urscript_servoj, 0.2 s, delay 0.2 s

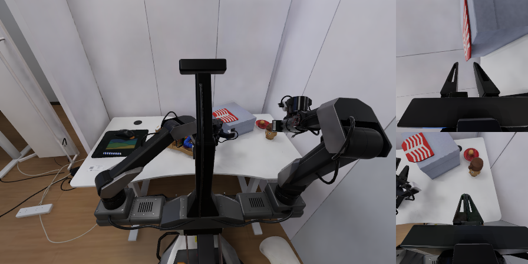R joints -11 60 -25 -2 3 -2, 248 -365 220, 76 -9 -65, -12 -99 -1, 0. L joints -55 154 -89 -68 38 97, 437 -123 126, 95 -30 -8, -5 9 -99, 32. Camera -367 25 673, 79 -2 -61, -3 -100 0
servoj([-0.1835, 1.0505, -0.4372, -0.0327, 0.0547, -0.0307]) # right
rq_move(255) # right
servoj([-0.9653, 2.6931, -1.5449, -1.1926, 0.6622, 1.7004]) # left
rq_move(166) # left

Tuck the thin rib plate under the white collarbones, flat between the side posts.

servoj([-0.9462, 2.7331, -1.6208, -1.1504, 0.6449, 1.7024]) # left
rq_move(167) # left
